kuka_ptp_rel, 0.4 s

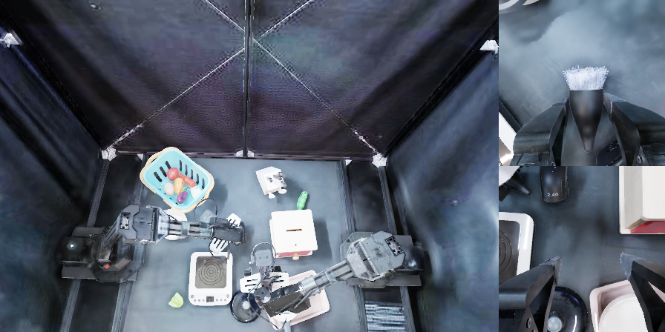R joints 24 18 4 -34 81 117, -55 -59 125, 57 8 -82, 13 -99 0, 61. L joints 5 29 4 15 79 -151, 84 102 22, 24 39 -89, 86 -52 0, 34. Camera -216 5 1240, 44 -2 -90, 2 -100 3

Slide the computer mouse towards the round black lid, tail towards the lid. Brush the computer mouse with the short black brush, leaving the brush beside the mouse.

R: GRIP(62.2)
L: PTP_REL {A1 -0.04, A2 -0.03, A3 0.05, A4 0.04, A5 -0.03, A6 -0.05}
L: GRIP(16.1)
